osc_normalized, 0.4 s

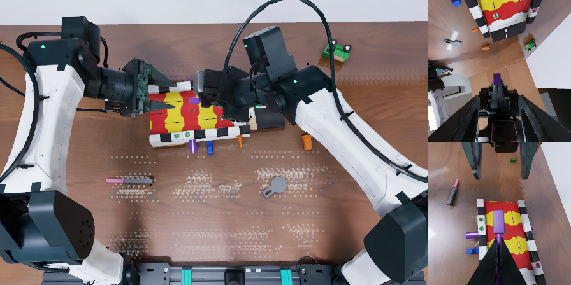R 366 60 222, 18 76 -62, 97 -2 25, 4. L 361 134 255, 14 -81 -58, 96 -2 27, 45. Camera 54 30 794, 35 2 -93, 0 -100 -2

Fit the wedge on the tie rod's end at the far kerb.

[0.001, -0.002, 0.001, 0.001, -0.002, 0.000, 1.00, -0.002, -0.001, -0.002, 0.000, 0.000, 0.000, 0.01]
